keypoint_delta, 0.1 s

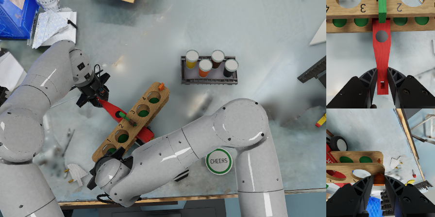R -205 871 137, -39 86 32, -62 1 -78, 23. L -221 922 358, 20 97 -16, -61 -1 -79, 24. Camera 1026, 0 94 34, 100 0 0

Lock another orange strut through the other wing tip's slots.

R500500500485500482514500518 L500500500515500519486500481
